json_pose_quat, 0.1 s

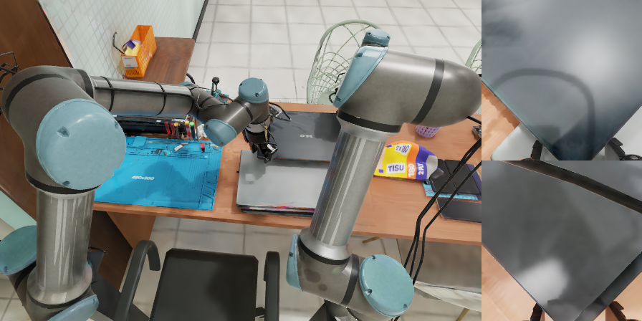R 660 -432 82, -7 5 -100, 68 73 -1, 55. L 437 -121 86, 12 -10 -99, -68 -74 0, 55. Camera -219 -116 887, 61 6 -79, 9 -100 0
{"right": {"position": [0.660, -0.432, 0.082], "rotation": [0.042, -0.366, -0.930, -0.012], "gripper": 0.055}, "left": {"position": [0.437, -0.121, 0.086], "rotation": [0.028, 0.929, -0.362, 0.074], "gripper": 0.055}}

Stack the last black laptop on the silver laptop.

{"right": {"position": [0.637, -0.419, 0.083], "rotation": [0.044, -0.363, -0.930, -0.014], "gripper": 0.036}, "left": {"position": [0.416, -0.118, 0.092], "rotation": [0.032, 0.927, -0.363, 0.083], "gripper": 0.036}}
